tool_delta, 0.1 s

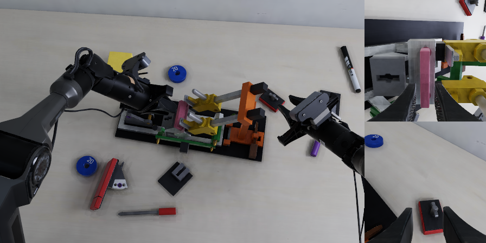R 251 851 421, -47 47 75, 79 -16 60, 29. L -35 841 409, 71 70 -2, 70 -71 -12, 20. Camera 951, 0 91 41, 100 0 0

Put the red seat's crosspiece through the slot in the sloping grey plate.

R489512521513506503499 L499501498500500500501
